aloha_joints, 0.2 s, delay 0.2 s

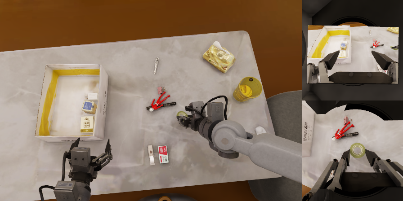R joints -3 42 -64 98 117 -13 38, 497 -112 69, 41 27 -87, 4 -96 -28, 47. L joints 82 -38 -16 -136 -58 32 -40, 419 219 229, 80 -11 -58, -14 -99 0, 98. Camera 317 37 955, 29 -3 -96, -10 -100 0
[1.427, -0.664, -0.279, -2.375, -1.013, 0.554, -0.695, 1.00, -0.057, 0.728, -1.121, 1.719, 2.049, -0.228, 0.656, 0.47]

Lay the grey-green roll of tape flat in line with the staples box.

[1.427, -0.664, -0.279, -2.375, -1.013, 0.554, -0.695, 1.00, -0.114, 0.627, -1.208, 1.899, 1.822, -0.118, 0.675, 0.36]
